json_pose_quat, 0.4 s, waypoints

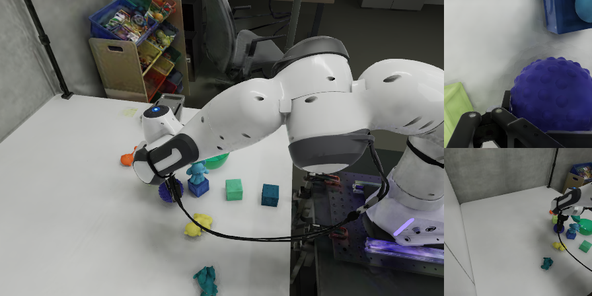R 666 -45 35, 1 1 -100, -66 76 0, 86. Camera 393 504 813, 12 -71 -70, -99 -17 0
{"arm": {"position": [0.666, -0.045, 0.035], "rotation": [0.005, -0.350, 0.937, 0.002], "gripper": 0.086}}

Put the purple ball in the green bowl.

{"arm": {"position": [0.663, -0.046, 0.034], "rotation": [-0.002, -0.346, 0.938, 0.002], "gripper": 0.040}}
